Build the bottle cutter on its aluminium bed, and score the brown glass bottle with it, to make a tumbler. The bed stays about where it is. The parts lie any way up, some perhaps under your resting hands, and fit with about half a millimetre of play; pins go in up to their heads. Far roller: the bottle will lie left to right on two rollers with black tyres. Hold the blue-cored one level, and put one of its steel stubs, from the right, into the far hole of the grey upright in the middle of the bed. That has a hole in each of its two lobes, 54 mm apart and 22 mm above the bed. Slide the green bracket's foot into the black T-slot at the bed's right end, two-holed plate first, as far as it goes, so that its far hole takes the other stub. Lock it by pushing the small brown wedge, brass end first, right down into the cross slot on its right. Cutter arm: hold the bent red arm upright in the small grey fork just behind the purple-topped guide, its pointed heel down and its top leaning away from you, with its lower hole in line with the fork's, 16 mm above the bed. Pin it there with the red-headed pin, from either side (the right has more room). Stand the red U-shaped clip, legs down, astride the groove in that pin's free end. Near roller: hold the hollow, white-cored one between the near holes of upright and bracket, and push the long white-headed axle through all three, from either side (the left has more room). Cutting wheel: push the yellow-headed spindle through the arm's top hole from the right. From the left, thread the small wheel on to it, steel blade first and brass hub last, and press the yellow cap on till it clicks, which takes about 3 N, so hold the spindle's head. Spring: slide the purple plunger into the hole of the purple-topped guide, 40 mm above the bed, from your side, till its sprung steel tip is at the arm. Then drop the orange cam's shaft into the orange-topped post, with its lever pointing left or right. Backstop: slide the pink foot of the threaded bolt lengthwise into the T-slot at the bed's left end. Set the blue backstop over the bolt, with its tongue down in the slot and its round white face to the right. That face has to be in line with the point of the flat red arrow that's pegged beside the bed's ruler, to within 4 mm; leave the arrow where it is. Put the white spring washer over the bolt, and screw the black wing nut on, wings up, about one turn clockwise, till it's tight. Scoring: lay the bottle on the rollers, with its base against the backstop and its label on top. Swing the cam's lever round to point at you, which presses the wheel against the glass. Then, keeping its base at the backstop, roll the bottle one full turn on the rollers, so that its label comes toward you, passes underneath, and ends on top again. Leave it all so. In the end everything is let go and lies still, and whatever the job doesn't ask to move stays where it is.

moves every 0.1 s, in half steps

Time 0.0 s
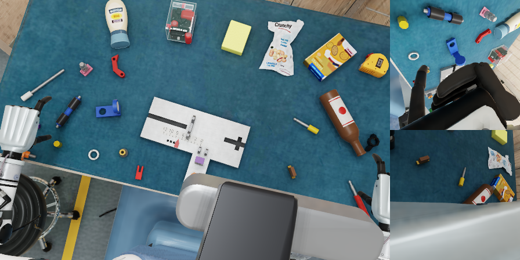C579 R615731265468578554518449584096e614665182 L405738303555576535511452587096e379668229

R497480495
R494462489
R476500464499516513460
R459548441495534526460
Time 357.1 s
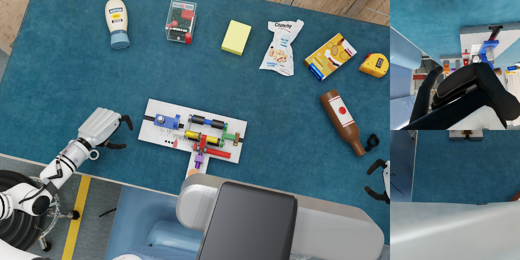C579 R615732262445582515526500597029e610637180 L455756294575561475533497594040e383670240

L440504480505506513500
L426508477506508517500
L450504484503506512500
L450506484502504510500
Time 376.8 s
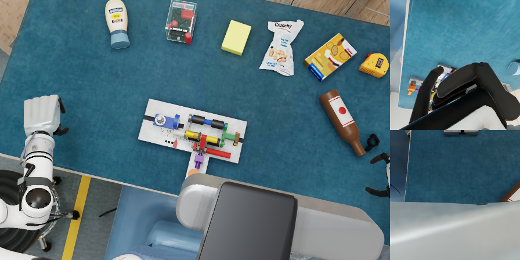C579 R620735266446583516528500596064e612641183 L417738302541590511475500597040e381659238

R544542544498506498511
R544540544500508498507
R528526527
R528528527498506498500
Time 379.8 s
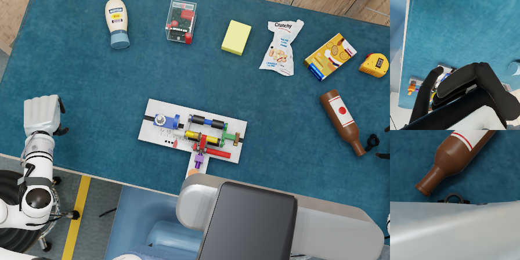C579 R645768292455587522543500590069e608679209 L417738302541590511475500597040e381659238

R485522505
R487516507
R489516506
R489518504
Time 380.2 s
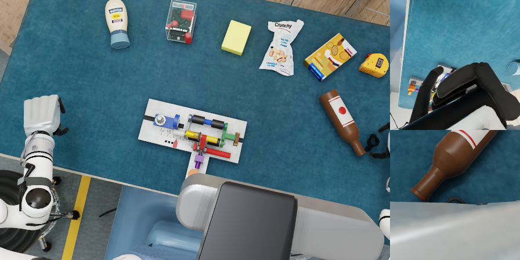C579 R642772292455587521544501590069e607682210 L417738302541590511475500597040e381659238

R491514506
R493510506
R493512504
R491514504
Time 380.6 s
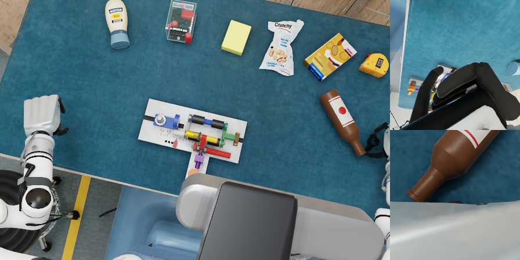C579 R641774293455587522544501590070e605685211 L417738302541590511475500597040e381659238

R493512506
R495508505502500500460
R498502502502500500460
R498500500500500500460
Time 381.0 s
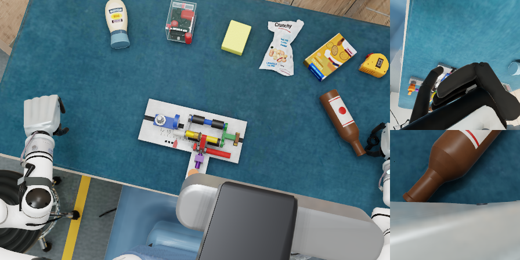C579 R640776294455587522544500590055e604687212 L417738302541590511475500597040e381659238

R500500500500500500460
R502500500500500500460
hold
hold
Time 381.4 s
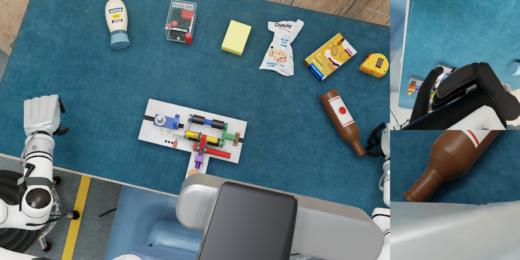C579 R640776294455587522544500590055e605685211 L417738302541590511475500597040e381659238

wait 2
R509472494
R522444489
R518406490502500500490
R502388491500496500490
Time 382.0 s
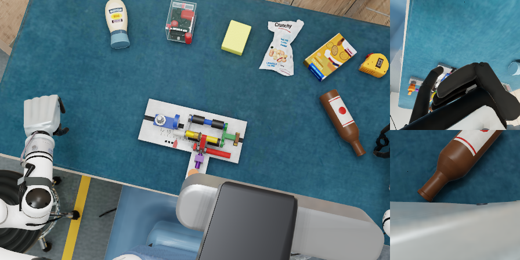C579 R642764292455587521542500591055e610675207 L417738302541590511475500597040e381659238

R475380499501492504490
R471382498502490500490
R444400496502490502490
R423416496500488500490
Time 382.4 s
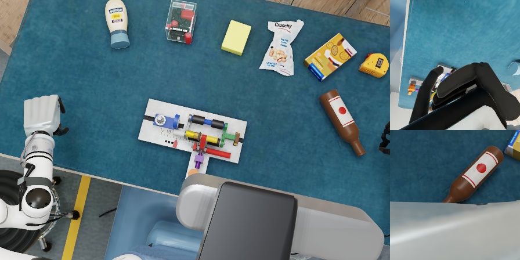C579 R633743291454587517535500594055e613655202 L417738302541590511475500597040e381659238

R414448498500488502490
R422472500500490502490
R425488496498492502490
R451490498
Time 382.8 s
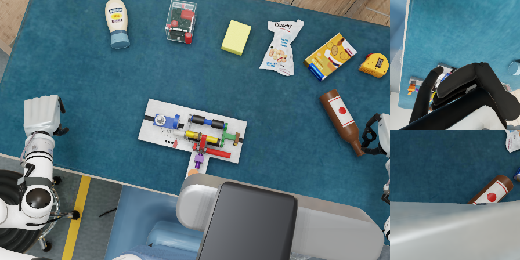C579 R618738291453587514528500596055e612646203 L417738302541590511475500597040e381659238

R451494498502494502490
R440498497500490500490
R422498498500488502490
R449496501500494502490
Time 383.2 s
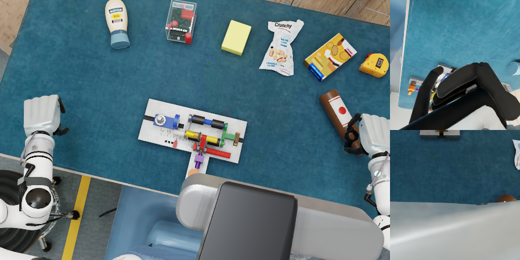C579 R606738291451587511522500597055e611644205 L417738302541590511475500597040e381659238

R453498498500494502490
R442498498500492500490
R422498498500488500490
R447498499500492502490
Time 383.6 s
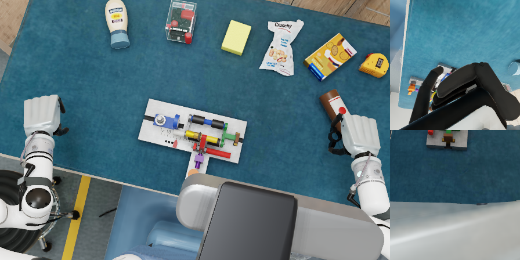C579 R595738290451587508516500599055e610643208 L417738302541590511475500597040e381659238

R446500497500492502490
R438500497500490500490
R418500497500488502490
R449500499500492502490
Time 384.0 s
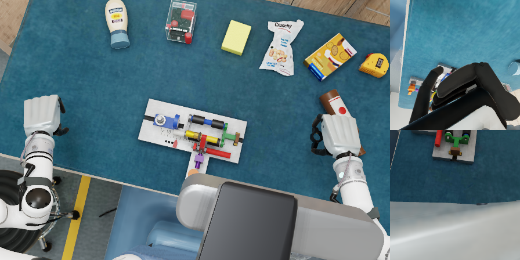C579 R583737290451587505510499600055e609644212 L417738302541590511475500597040e381659238

R449500499498492502490
R438500497500490500490
R418498497500486502490
R446500497498492502490
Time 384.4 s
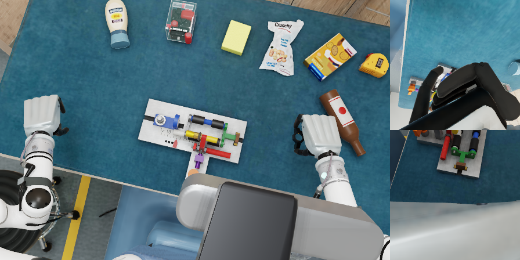C579 R571737290450587502503500600055e607645217 L417738302541590511475500597040e381659238

R449500499498492500490
R440502497500490500490
R419500495500486502490
R448500495500492502490
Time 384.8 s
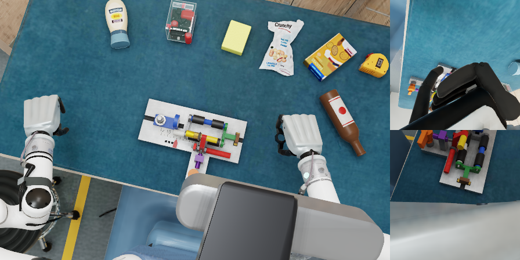C579 R560737289450587498496500600055e605647222 L417738302541590511475500597040e381659238

R446500497500492502490
R438500499500490500490
R420500497498486500490
R446500497498490500490
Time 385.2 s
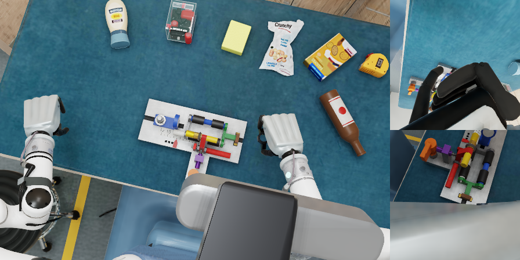C579 R548738289451587495489500599055e601649228 L417738302541590511475500597040e381659238

R446498497500490502490
R438500497500490500490
R420500497500486502490
R444498498500490502490
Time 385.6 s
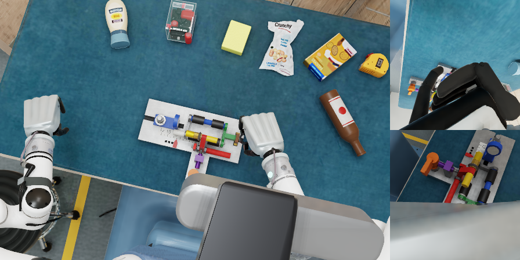C579 R536738289451587491481500598055e596651234 L417738302541590511475500597040e381659238

R448498497500492500490
R438500499500490500490
R417498495498486502490
R449500499500492500490
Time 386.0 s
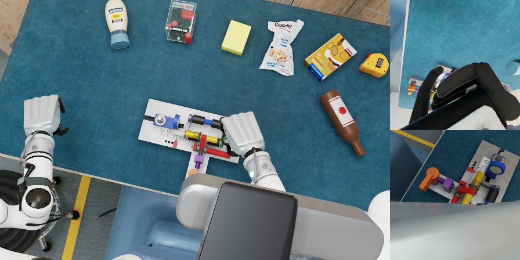C579 R524738288452587487475500597055e589653240 L417738302541590511475500597040e381659238

R449498501500492500490
R441500500500490500490
R422496498500486502490
R448500497500492500490
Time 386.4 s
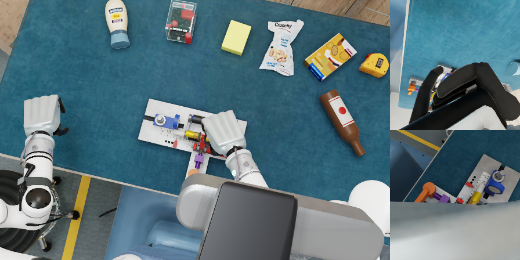C579 R513738288453587484468500595055e582654245 L417738302541590511475500597040e381659238

R449500499500492500490
R438500499500490500490
R422498498500488500490
R446500497500492500490
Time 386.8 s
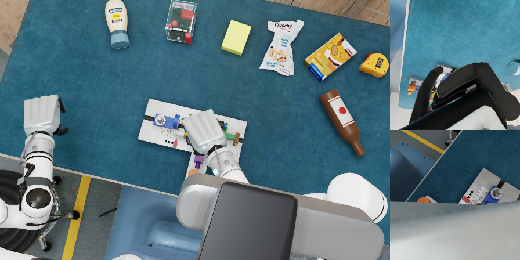C579 R501738288454587481462500593055e574655249 L417738302541590511475500597040e381659238

R446498497500492502490
R438500499500492500490
R421498496500488500490
R448500497500492500490
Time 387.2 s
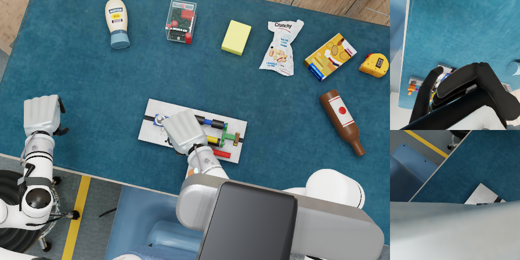C579 R489738288455587479457500590055e565656252 L417738302541590511475500597041e381659238

R450504496500492500490
R438510499500492500490
R421510496500490502490
R450508496498494500490
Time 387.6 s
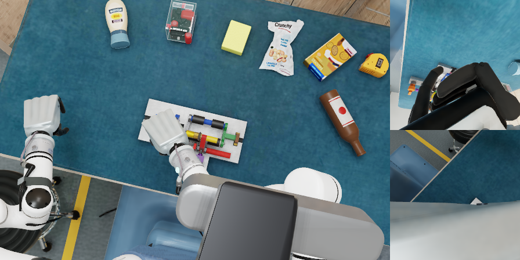C579 R478739287456587477452500588055e556659253 L417738302541590511475500597041e381659238

R458522497498494500490
R453540500500492500490
R441550494500490500490
R462534494500494500490
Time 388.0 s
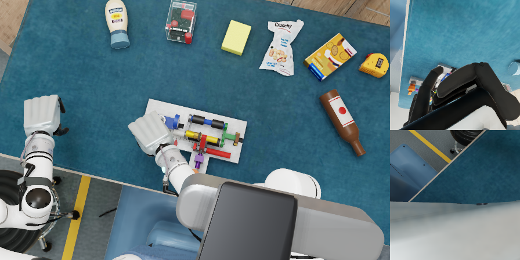C579 R469746287457587474448500585055e550665253 L417738302541590511475500597041e381659238

R477542497500494500490
R480558500500494500490
R479576496498494498490
R487550497
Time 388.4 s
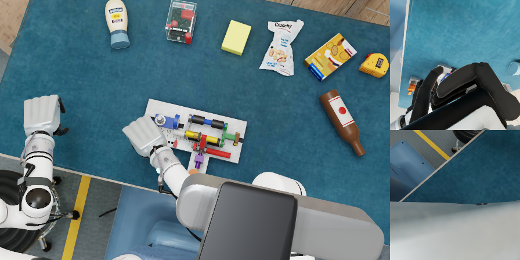C579 R464757287459587473445500583055e546674251 L417738302541590511475500597041e381659238

R491544498500496500490
R490542502
R493548495498496498490
R493538495
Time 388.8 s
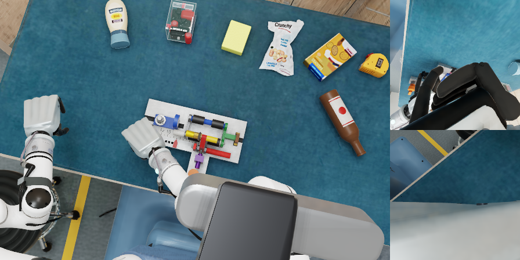C579 R462765287459587472443500582055e544680249 L417738302541590511475500597041e381659238

R496528499
R498524500
R500520500
R500518500
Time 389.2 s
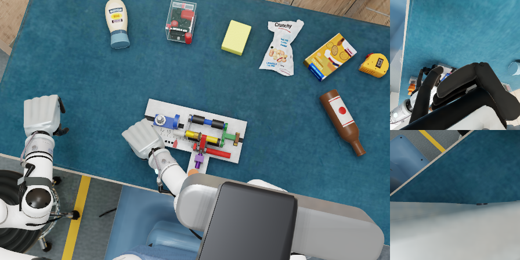C579 R462769287459587472442500582055e542683248 L417738302541590511475500597041e381659238

R500516498e487504497
R500518500e487502497
R500516500
R500510500
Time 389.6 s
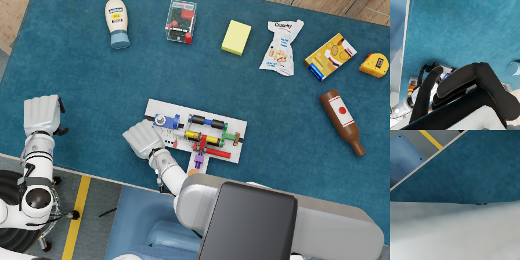C579 R461772287459587472443500582055e540685247 L417738302541590511475500597041e381659238

R500506498
hold
hold
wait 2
R502504500
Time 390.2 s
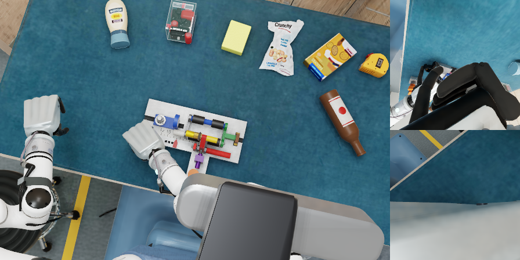C579 R461773287459587471442500582055e540685247 L417738302541590511475500597041e381659238

R500506500
R500510500
R500510500
R502510500
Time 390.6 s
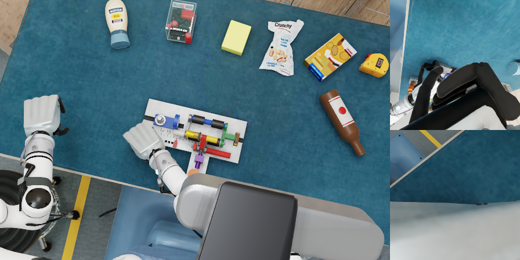C579 R461774287459587471442500582055e540686246 L417738302541590511475500597041e381659238

R500510500
R500510500
R500510500
R502506500e490496500
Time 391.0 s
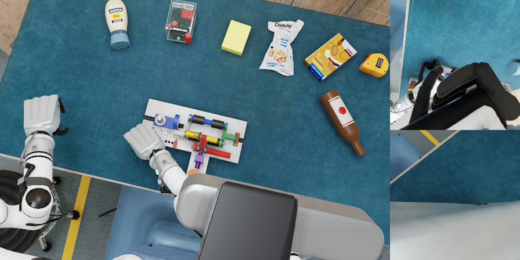C579 R461776287459587471443500582055e540688245 L417738302541590511475500597041e381659238

Re490494502
R500500500500500500490
hold
hold
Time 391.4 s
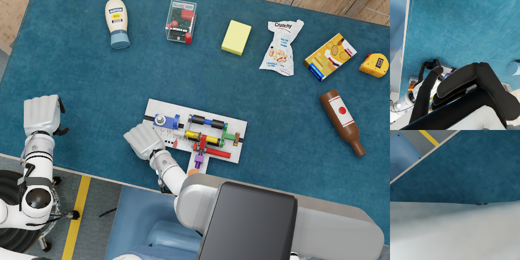C579 R461776287459586471443500582055e539687246 L417738302541590511475500597041e381659238

hold
R500500500500500500525
R500500500500500500525
R500500500500500500520
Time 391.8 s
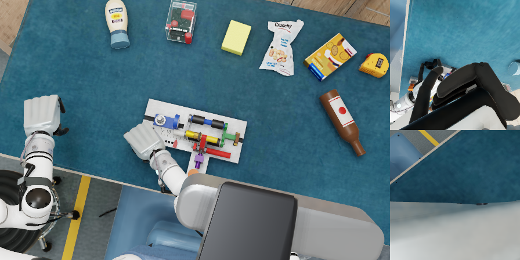C579 R461776287459586471443500582068e539687246 L417738302541590511475500597041e381659238

R500500500500500500506
hold
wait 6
R502470500
R502440500
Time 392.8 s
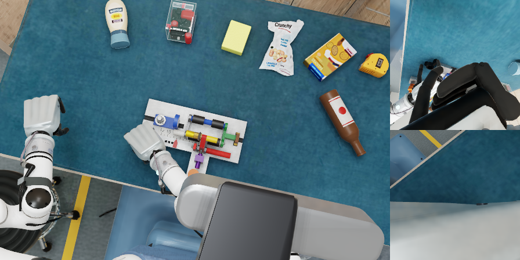C579 R462773286459586471443501582069e540684247 L417738302541590511475500597041e381659238

R509404504502504502500
R517388502502506502500
R524380499500510502500
R526378498500512502500
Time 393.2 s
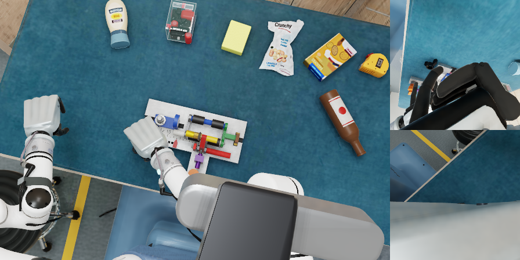C579 R466752286457586473447500585069e545667252 L417738302541590511475500597041e382658239

R542388495502512502500 L505514542481492488534
R558396494502512502500 L510528584462482477534
R583424488500516502500 L547534574470476484520
R601446486500516502500 L581548534478474494506
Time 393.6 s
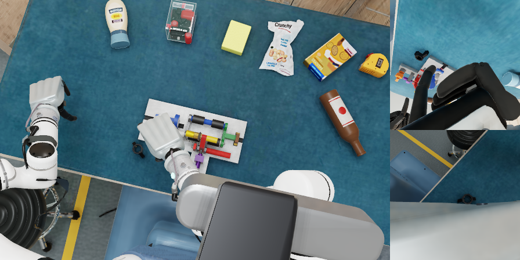C579 R479735284453586478456499590069e554653253 L421744313549587500463520590070e391655252

R615476481500518500500 L596558471490482510500
R617488483500518500500 L584546443503486524500
R616502487500518500500 L579540420509494531500
R614506496500520502500 L576532418513496534500
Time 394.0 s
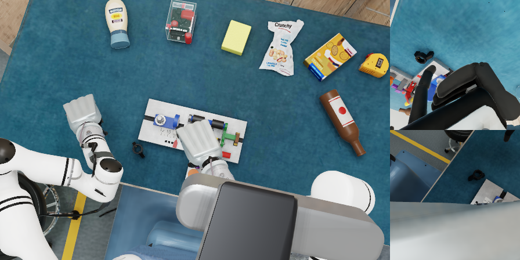C579 R501733281450585484467499595069e569652250 L438754302535594507451512586070e414675267

R614516506500520502500 L571530413515498534500
R616524514500520500500 L569528413517498533500
R625526512500522500500 L542516446511500520500
R630524505500522500500 L509500484501506514500e577474508
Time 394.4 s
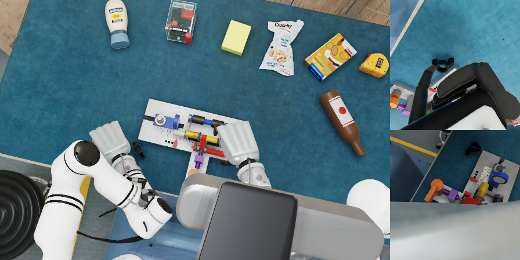C579 R524737283447584491481498598069e585653243 L449758289519597516449496586070e445687270

R640518494498522500500 L494498501e533472509
R642512486498520500500
R644502475500520498500
R640496468500520498500
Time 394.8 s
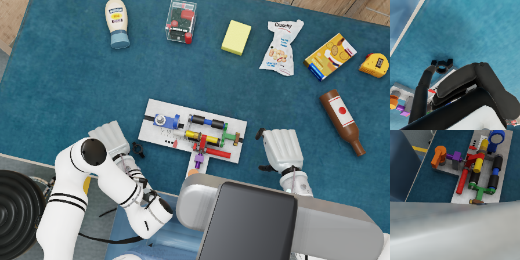C579 R551739279444583498495499600069e600649228 L449758289518597516449496586070e448683271

R631486462500520500500 Le529476504
R626482457500520498500 Le536470505
R613476455500518498500
R602472453500518498500
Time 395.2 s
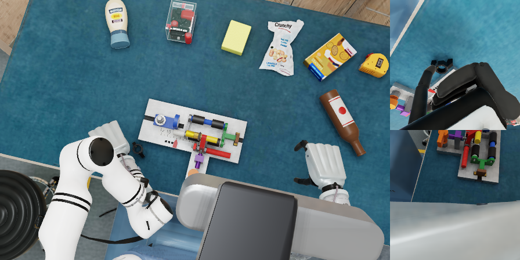C579 R574735271443582505509499600069e607640212 L449758289518597516449496586070e453679271

R600476460500516498500
R601482464500516498500 Le531476500
R613490472499514496500 Le537472500
R618496477499514496500
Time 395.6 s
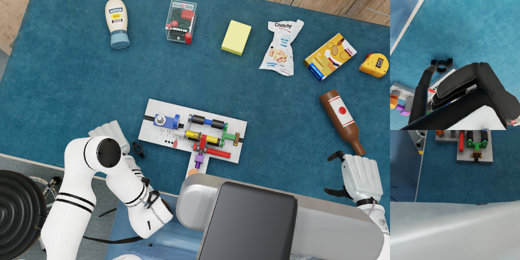C579 R593732265442581512520500598069e608633202 L449758289518597516449496586070e456676271

R617500481499510494500
R606500481499508496500
R584500484499506496500 Le526482496
R565500488499504496500 Le532480495
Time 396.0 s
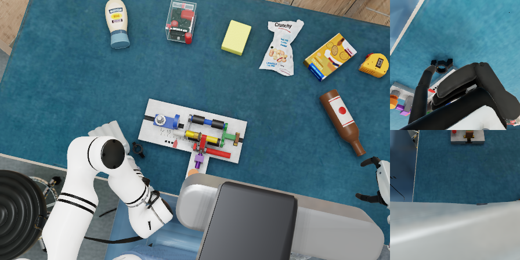C579 R612732262444581515526500597069e608632199 L449758289518597516449496586070e459674271

R532500495
R514502497
hold
hold
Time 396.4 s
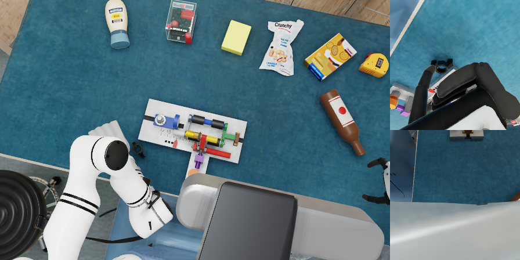C579 R615732261445582515526500597069e608632199 L449758289518597516449496586070e461673271

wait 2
L524512497493498506500
L548526494488494513500
L563538490486492509500
L553540491488492509500
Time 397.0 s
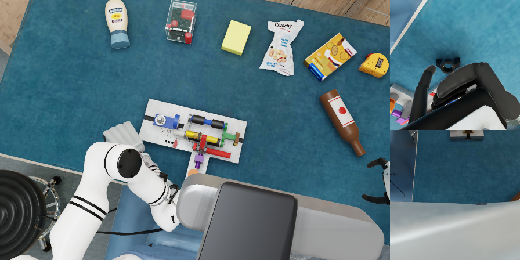C579 R615732261445582515526500597069e608632199 L457763288509599508446498584070e467676267

L543532493489494506500
L525532493495498503500
L509532496
L501530496
